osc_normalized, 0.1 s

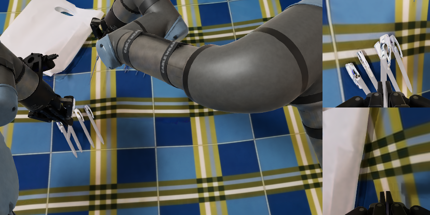R 726 109 33, 12 49 -87, -21 -84 -50, 6. L 468 199 35, -5 -36 -93, -3 -93 36, 7. Camera 2 -2 844, 51 -5 -86, -9 -100 1

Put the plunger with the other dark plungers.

[0.019, -0.023, 0.001, 0.000, 0.000, -0.010, 1.00, -0.027, 0.024, -0.004, 0.064, 0.007, 0.069, 1.00]
